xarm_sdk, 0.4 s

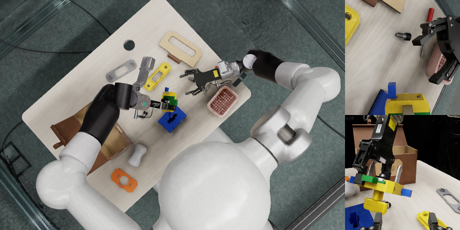R 294 -197 118, 41 91 0, 91 -41 0, 63. L 278 -78 134, -41 -37 -83, -66 -51 55, 55. Camera 182 -22 1421, 5 -4 -100, -67 -74 0
right.set_servo_cartesian([294.3, -196.7, 118.4, 125.9, -89.7, 120.1])
right.set_gripper_position(772)
left.set_servo_cartesian([278.3, -78.3, 134.4, 146.3, -1.9, -50.9])
left.set_gripper_position(669)

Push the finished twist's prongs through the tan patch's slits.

right.set_servo_cartesian([293.9, -196.7, 117.9, 143.3, -89.7, 102.9])
right.set_gripper_position(779)
left.set_servo_cartesian([295.1, -88.8, 141.8, 133.2, -2.1, -38.0])
left.set_gripper_position(170)
